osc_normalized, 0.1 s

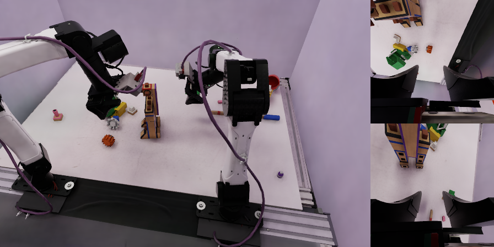R 381 -115 144, 7 80 -60, 92 18 34, 61. L 185 116 215, 10 -21 -97, -99 -13 -7, 71. Camera -346 -219 727, 70 11 -71, 15 -99 0

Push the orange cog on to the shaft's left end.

[-0.033, 0.033, 0.035, 0.056, 0.078, 0.017, -0.31, 0.007, 0.042, 0.005, -0.021, 0.018, 0.106, -0.54]
